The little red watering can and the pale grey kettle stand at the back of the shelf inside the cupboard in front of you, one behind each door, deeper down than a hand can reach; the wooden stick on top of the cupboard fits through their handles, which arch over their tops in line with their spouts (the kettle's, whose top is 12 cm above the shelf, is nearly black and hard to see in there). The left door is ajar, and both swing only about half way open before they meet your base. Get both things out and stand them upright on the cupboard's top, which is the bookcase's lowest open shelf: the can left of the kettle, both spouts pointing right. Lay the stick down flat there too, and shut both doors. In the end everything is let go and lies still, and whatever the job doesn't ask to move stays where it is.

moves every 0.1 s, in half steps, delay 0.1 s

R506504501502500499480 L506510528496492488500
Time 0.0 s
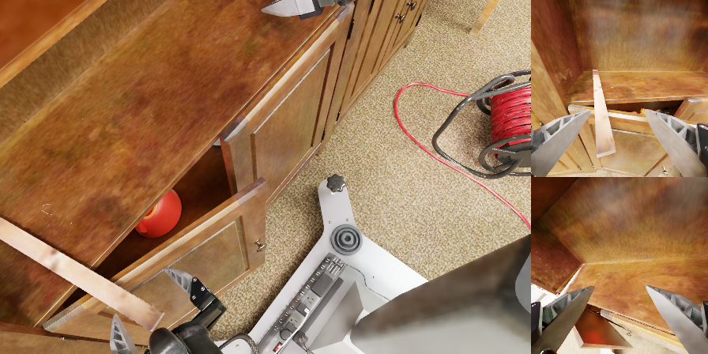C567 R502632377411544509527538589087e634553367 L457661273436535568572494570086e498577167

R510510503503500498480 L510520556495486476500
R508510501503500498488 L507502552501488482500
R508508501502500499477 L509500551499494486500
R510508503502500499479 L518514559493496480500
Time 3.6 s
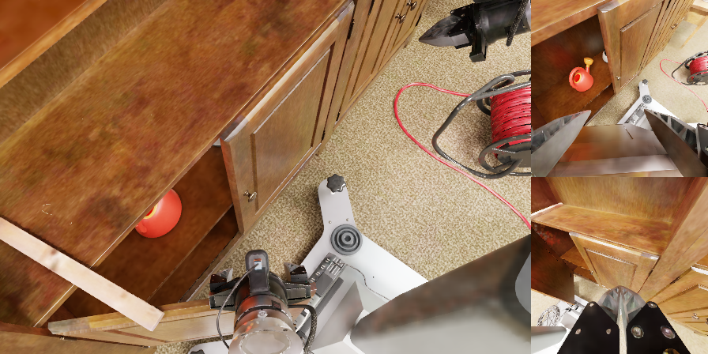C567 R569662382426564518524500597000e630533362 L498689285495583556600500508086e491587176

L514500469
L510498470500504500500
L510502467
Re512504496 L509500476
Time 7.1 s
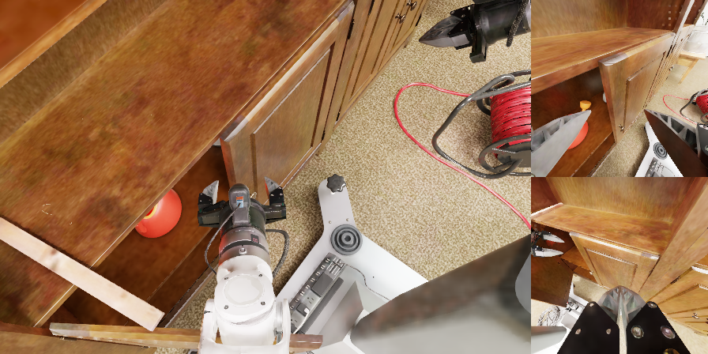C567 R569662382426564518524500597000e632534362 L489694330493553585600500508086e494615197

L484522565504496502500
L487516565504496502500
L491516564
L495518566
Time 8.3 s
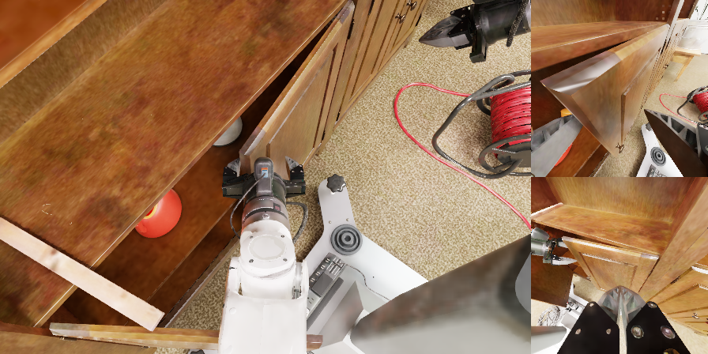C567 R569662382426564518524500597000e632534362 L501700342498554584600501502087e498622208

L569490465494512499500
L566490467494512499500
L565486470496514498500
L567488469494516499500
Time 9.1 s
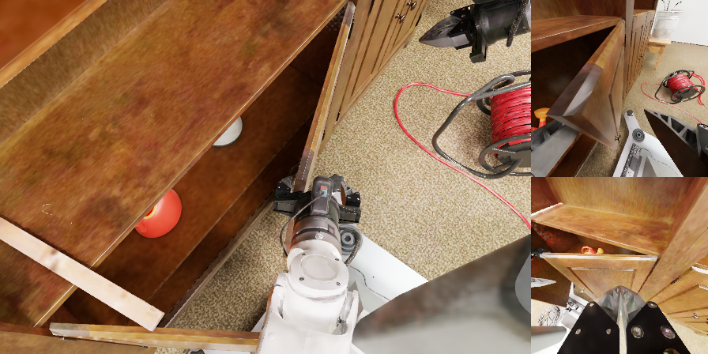C567 R569662382426564518524500597000e632534362 L527696329513561578599501483087e498619200

L569490478496516501500
L570490479496516501500
L567490482496514501500
L544492489497508500500
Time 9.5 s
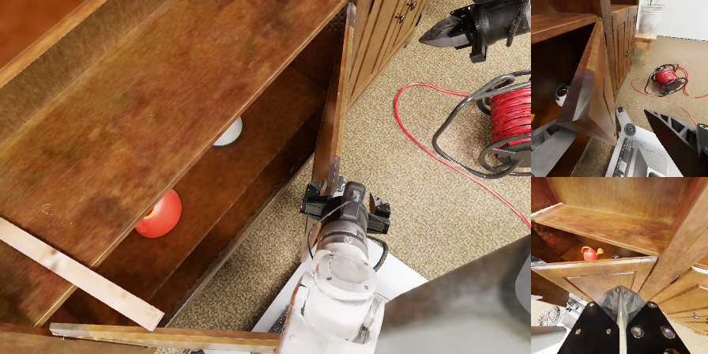C567 R569662382426564518524500597000e632534362 L540695324520564574596501473087e498619199

L536492495497508500500
L534496494496508501500
L533494497498508501500e510508503
L526494498e510508500
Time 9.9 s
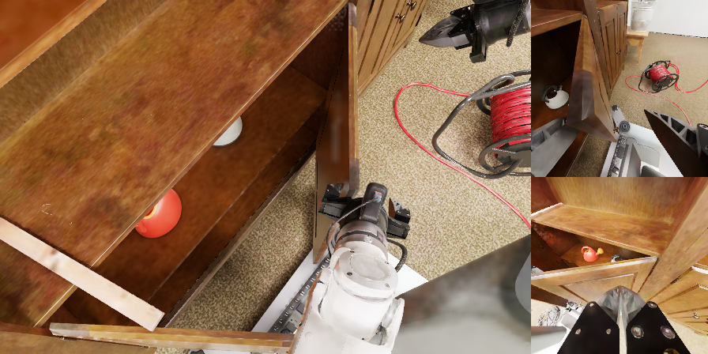C567 R569662382426564518524500597000e632534362 L548694322524566571595500467087e498619200

L522494499499504498500
L517496499
L514496499500504500500
L516496498
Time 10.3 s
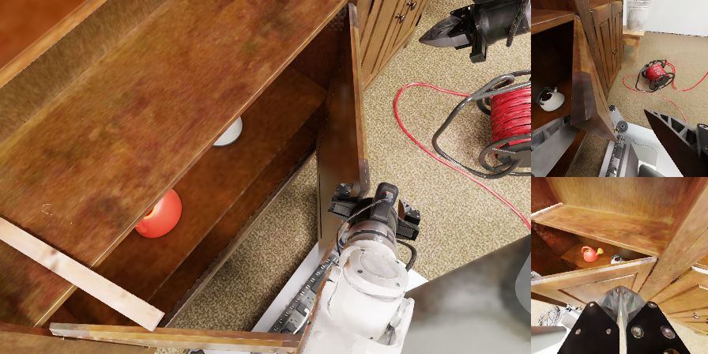C567 R569662382426564518524500597000e632534362 L551694322526566570594500465087e499620201

L517496499498504501500
L517498499
L510498500
hold
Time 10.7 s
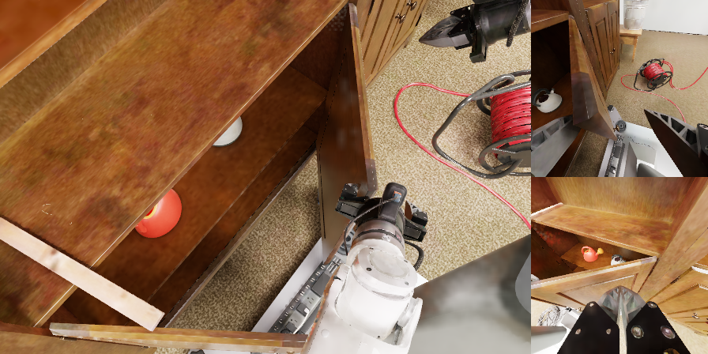C567 R569662382426564518524500597000e632534362 L554693321527567569593500463087e500621201

hold
hold
L473496488501494502481
L447494473501486502481
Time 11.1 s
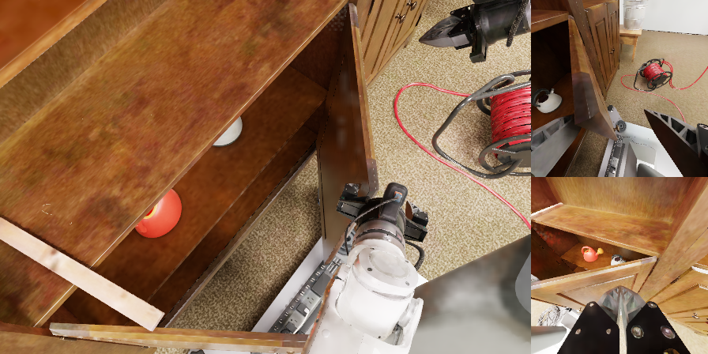C567 R569662382426564518524500597000e632534362 L554693321527567569593501464083e500620200

L456496478501490502489
L460490480503488500492
L446486476504484499493
L440490471503482500500
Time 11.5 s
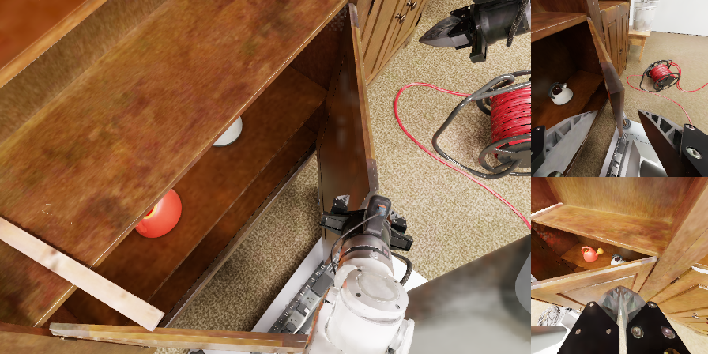C567 R569662382426564518524500597000e632534362 L544692316520566573596502472064e498616194

L438486475504480502500
L437482473504478502500
L439484476504480502500
L440482478504480502500
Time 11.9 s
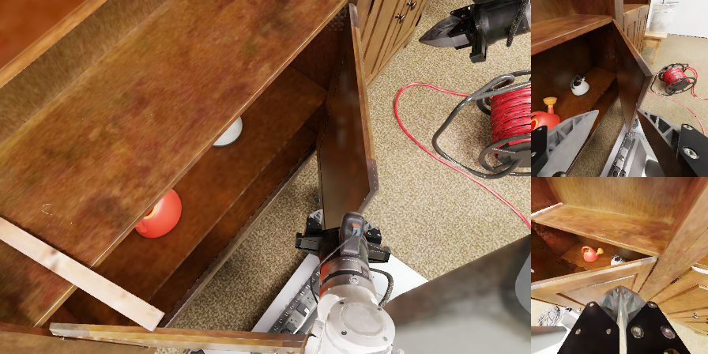C567 R569662382426564518524500597000e632534362 L532689310508564576599504486062e498609186

L435480477504478502500
L437480477504480502500
L439478479505478504500
L435478477505476504500
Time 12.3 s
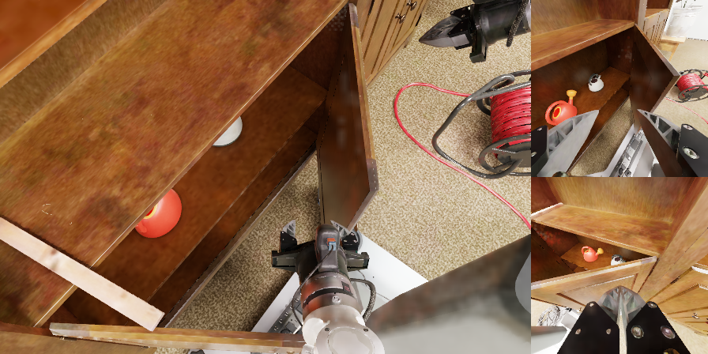C567 R569662382426564518524500597000e632534362 L519686305495562578600506501062e497603180

L442480477504478502500
L439478476504478502500
L436476476504476502500
L439478476504478502500
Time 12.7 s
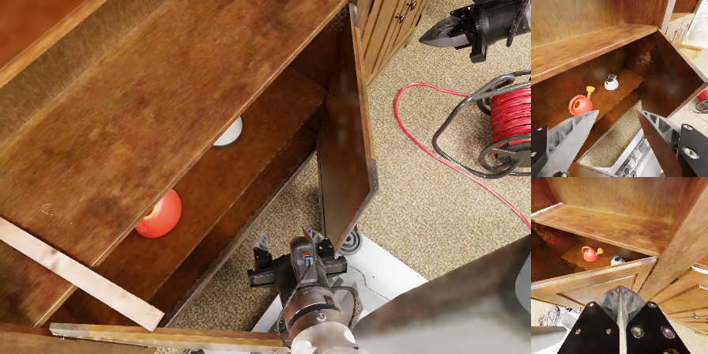C567 R569662382426564518524500597000e632534362 L506682300481559578598507518062e497597177

L442478477504476502500
L438476472505474504500
L442476474505478504500
L443480471504476502500
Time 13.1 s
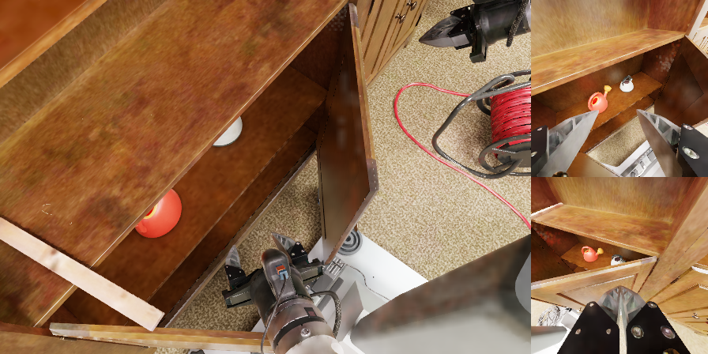C567 R569662382426564518524500597000e632534362 L494677295467556576593508535062e496593174

L438476469506474501500
L447478470504476499500
L444480467503474500500
L444478463504472499500
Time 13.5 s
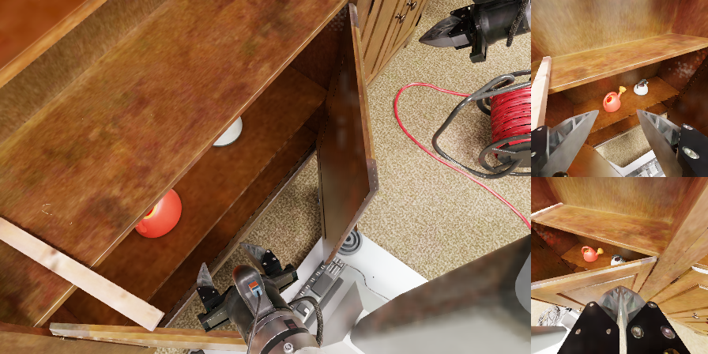C567 R569662382426564518524500597000e632534362 L482673288453554570586508551062e496589173

L453482468503478500500
L455484464503476500500
L449484456505470496500
L460488465503476498500
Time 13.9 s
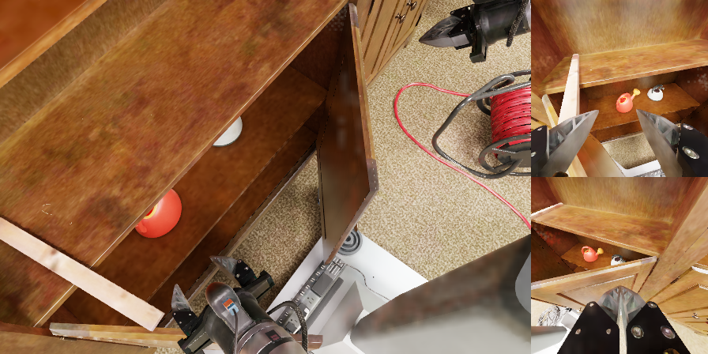C567 R569662382426564518524500597000e632534362 L472670280441553561574506567062e495585172

L467488467502478499500
L470492465502478496500
L472492466502478496500
L481494479500486497500
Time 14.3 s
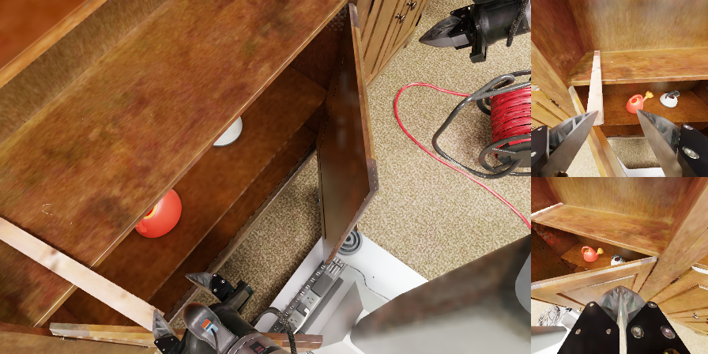C567 R569662382426564518524500597000e632534362 L465668273433554551562503578062e495583171

L487494483500490497500
L485494481502488499500
L485494481502488499500
L491496484500490497500
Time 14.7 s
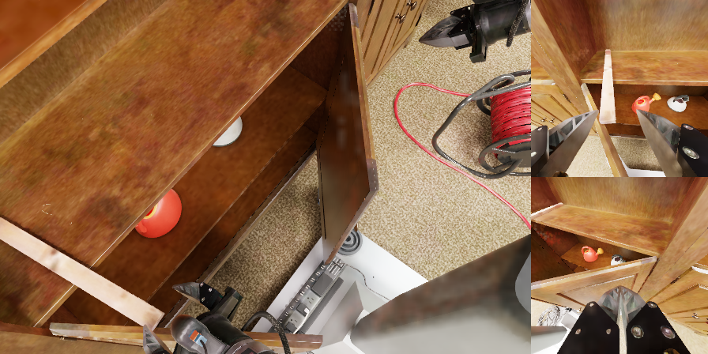C567 R569662382426564518524500597000e632534362 L462667268430555545555502583062e494582171

L490496487500492497500
L490496490502494499500
L489494489502492499500
L490496487502492499500
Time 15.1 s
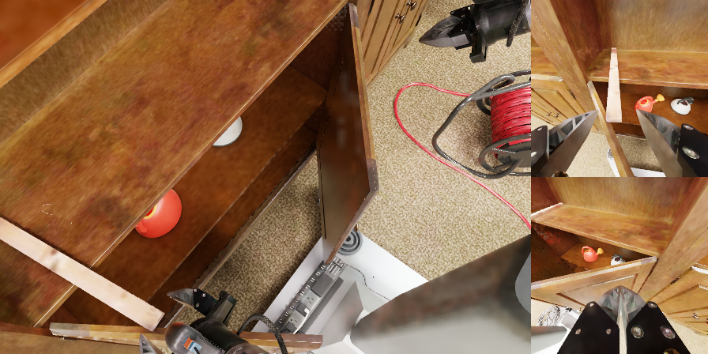C567 R569662382426564518524500597000e632534362 L461667265428556542551501586062e494581171

L492496493
L495498496
hold
hold
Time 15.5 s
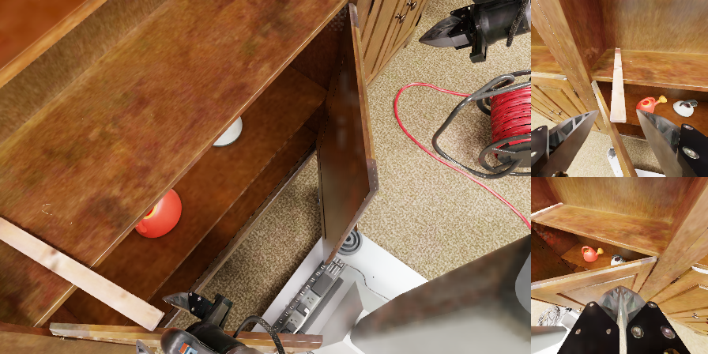C567 R569662382426564518524500597000e632534362 L460666264427556540548500588062e494581171

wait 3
L475512514
L452524526
L448518525
L447518523498498501494
L443524528498498501494
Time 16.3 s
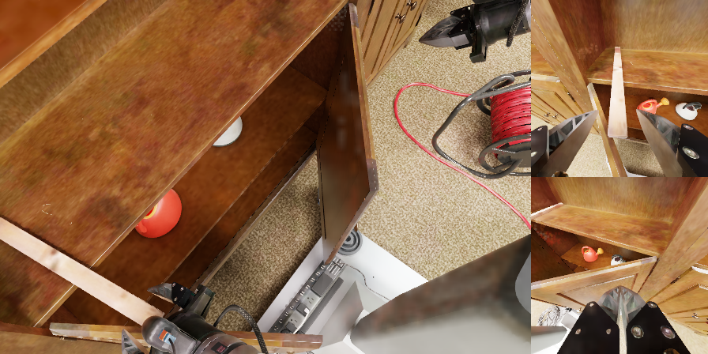C567 R569662382426564518524500597000e632534362 L453671268428557540548500588060e494585173

L448516525
L451520522
L451522525
L453520521
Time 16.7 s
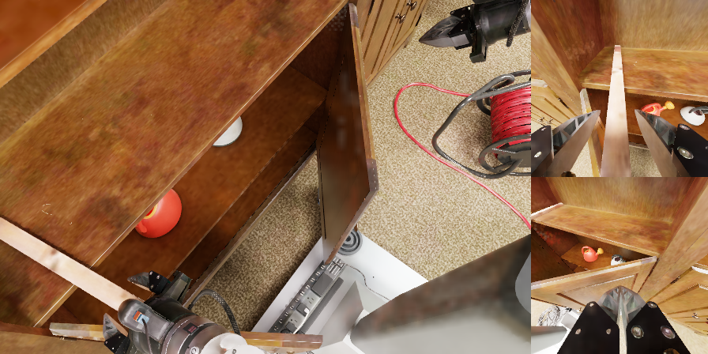C567 R569662382426564518524500597000e632534362 L443675274428556540548500588056e494592176

L462518516
L470518513
L476516511
L480512507
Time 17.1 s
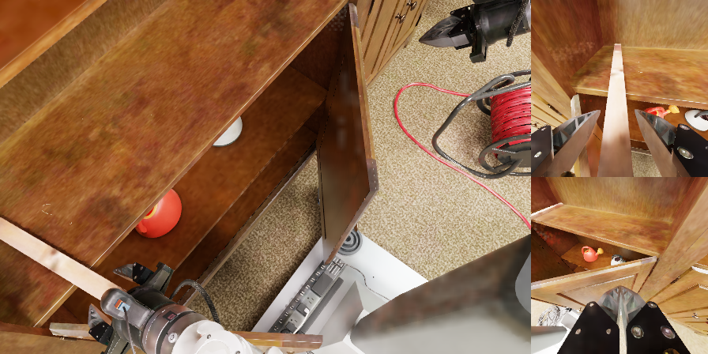C567 R569662382426564518524500597000e632534362 L437679277427556539548500588056e494596179

L486512505
L488510504
L489510506
L489510506
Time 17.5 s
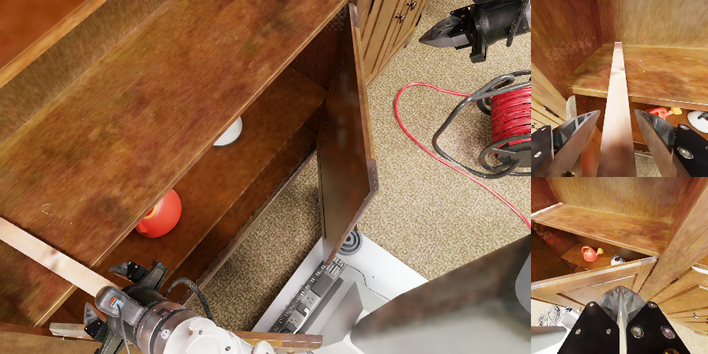C567 R569662382426564518524500597000e632534362 L434681278427556539548500588056e494599180

L489510506
L491508504
L494506502500502500460
L497504500500500500460
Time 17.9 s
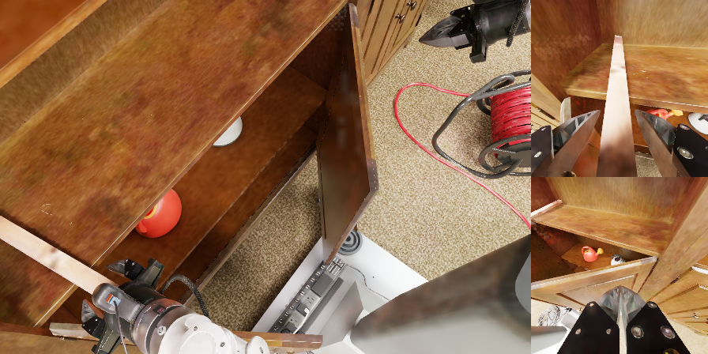C567 R569662382426564518524500597000e632534362 L433682280427556540548500588049e494600181

L496502495498500501460
L498502497498500501469
L498502497498500501469
L499504496499500498469
